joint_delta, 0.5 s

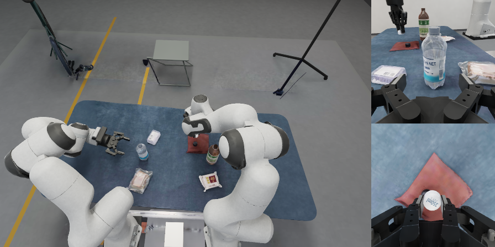R joints -15 19 28 -128 -16 143 -59, 524 -123 100, -2 -1 -100, 62 -78 0, 28. L joints 53 40 -22 -116 -36 95 108, 426 296 95, -16 -95 -27, -98 17 -2, 85. Camera -115 -35 1162, 56 -2 -83, 1 -100 3

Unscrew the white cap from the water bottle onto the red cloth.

R497603442539433569488472 L502484495497496479486499
